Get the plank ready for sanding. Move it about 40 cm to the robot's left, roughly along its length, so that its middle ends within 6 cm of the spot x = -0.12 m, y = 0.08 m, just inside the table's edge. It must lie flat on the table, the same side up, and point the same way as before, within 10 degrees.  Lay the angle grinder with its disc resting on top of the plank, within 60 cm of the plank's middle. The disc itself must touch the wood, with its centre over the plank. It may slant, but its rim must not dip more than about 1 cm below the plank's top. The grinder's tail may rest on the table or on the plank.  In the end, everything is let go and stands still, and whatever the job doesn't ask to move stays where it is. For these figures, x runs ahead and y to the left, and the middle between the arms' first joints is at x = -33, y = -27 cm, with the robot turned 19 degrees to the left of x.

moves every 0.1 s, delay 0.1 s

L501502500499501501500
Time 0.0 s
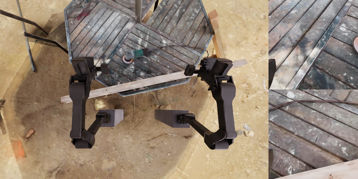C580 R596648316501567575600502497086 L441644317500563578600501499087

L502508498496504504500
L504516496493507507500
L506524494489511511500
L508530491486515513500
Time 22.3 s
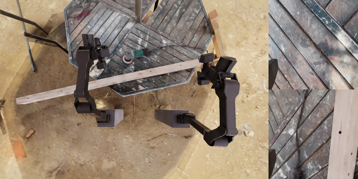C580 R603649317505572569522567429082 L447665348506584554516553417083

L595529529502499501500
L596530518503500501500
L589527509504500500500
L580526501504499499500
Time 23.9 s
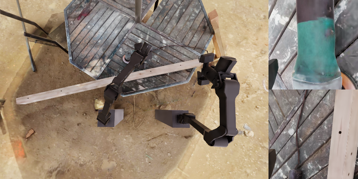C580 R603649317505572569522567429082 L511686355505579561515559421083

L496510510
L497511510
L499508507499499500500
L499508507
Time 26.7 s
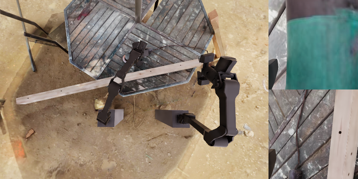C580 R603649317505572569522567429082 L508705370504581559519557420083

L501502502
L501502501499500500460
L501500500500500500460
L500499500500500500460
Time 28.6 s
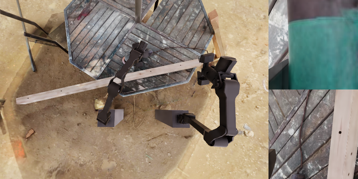C580 R603649317505572569522567429082 L507701364502584554517553417057

L498449476503500498490
L497458480503500498490
L498475491503499499490
L498484498503499499490
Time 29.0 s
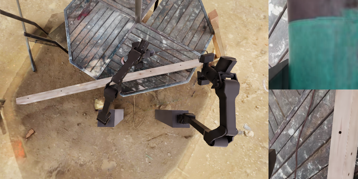C580 R603649317505572569522567429082 L507686355503584555517553417057

L499487503503499498490
L500490502
L500487502503500498490
L500488502
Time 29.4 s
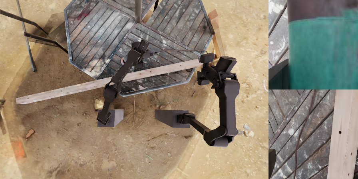C580 R603649317505572569522567429082 L507685355503584555517554417057

L500491502
L501494501
L500498501
hold
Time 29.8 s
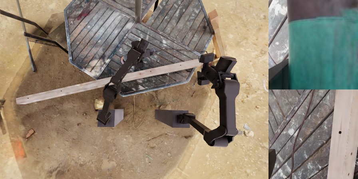C580 R603649317505572569522567429082 L507683356504582557518555419057

hold
hold
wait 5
L502500496
L509498485500502500490
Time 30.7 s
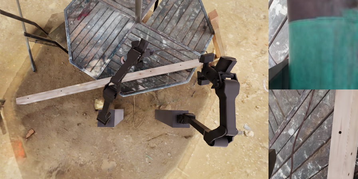C580 R603649317505572569522567429082 L507683356504582557518555419057

L519499470500505501490
L525498458500507500490
L525499451500508500490
L521502448500507500490
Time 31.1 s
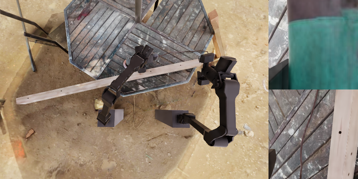C580 R603649317505572569522567429082 L515682340508582556511555417057

L516503452500507500490
L511504460500506500490
L505503475500504500490
L502501490
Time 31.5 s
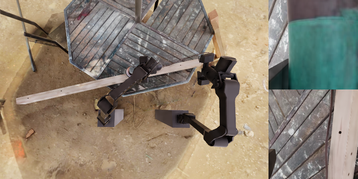C580 R603649317505572569522567429082 L520682326513582555504555417057

hold
hold
hold
hold
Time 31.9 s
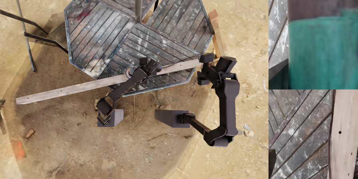C580 R603649317505572569522567429082 L520682324513582556504556417057

hold
L500503500
L500505500
L499507499
L499507499
L499506500
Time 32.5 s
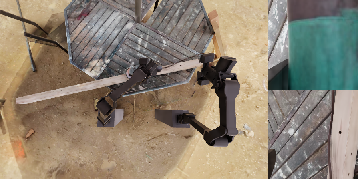C580 R603649317505572569522567429082 L520684324513582556504556417057

L500505500
L500504500
L500504500
L500505499
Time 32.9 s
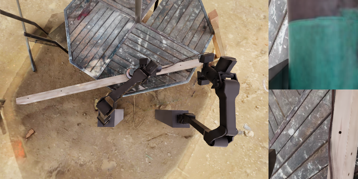C580 R603649317505572569522567429082 L520685324513582556504556417057

L500505499
L499505500
L499506500
L500505500
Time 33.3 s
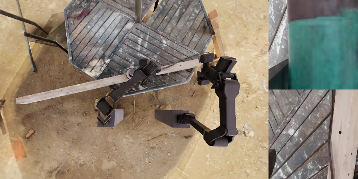C580 R603649317505572569522567429082 L519687324513582556504556417057

L500505499
L500505499
L500505499
L499505499
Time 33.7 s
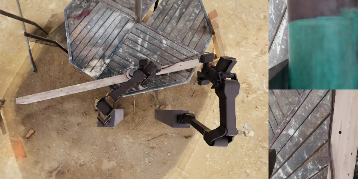C580 R603649317505572569522567429082 L519687325513581557505557418057

L499503499
L499503499
L500504499
L500503499
L500503499
L499502500
L500502499
L500502499
hold
L500501500500499500530
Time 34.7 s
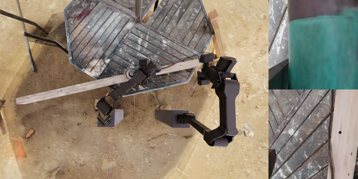C580 R603649317505572569522567429082 L520688324514581557504557418057

L499502500500499501530
L500500500500500500528
L500501500500500500507
hold
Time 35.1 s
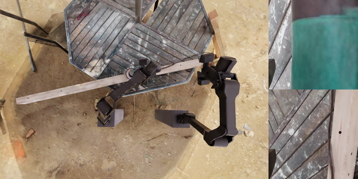C580 R603649317505572569522567429082 L520687325514581557506557418086

L500502499
L499502500
hold
L499493496
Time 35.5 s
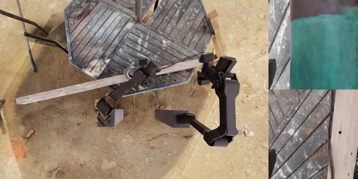C580 R603649317505572569522567429082 L520687324513581557505557418086

L499485491
L497472487
L496465485
L497456488
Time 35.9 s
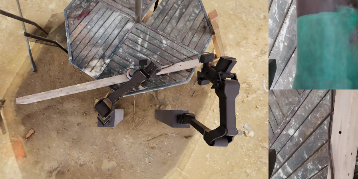C580 R603649317505572569522567429082 L519681321513581557505557418086

L498451492
L500457496
L500465498
L500482499
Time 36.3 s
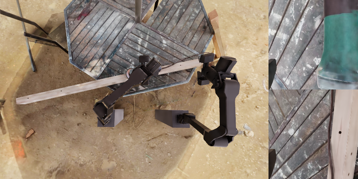C580 R603649317505572569522567429082 L518662318513581557505557418086

L500494499
hold
hold
hold
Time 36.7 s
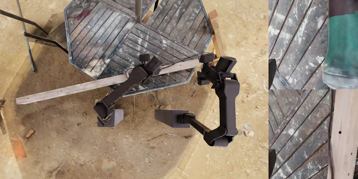C580 R603649317505572569522567429082 L518660318513581557505557418086

hold
hold
hold
hold
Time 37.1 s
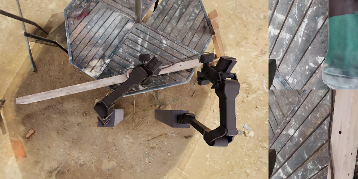C580 R603649317505572569522567429082 L518660318513581557505557418086

hold
hold
hold
hold
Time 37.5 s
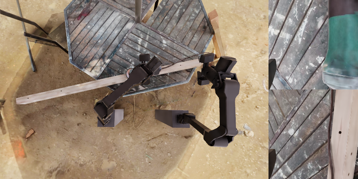C580 R603649317505572569522567429082 L518660318513581557505557418086

hold
hold
hold
hold
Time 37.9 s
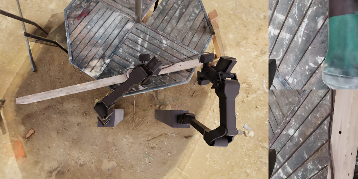C580 R603649317505572569522567429082 L518660318513581557505557418086

done
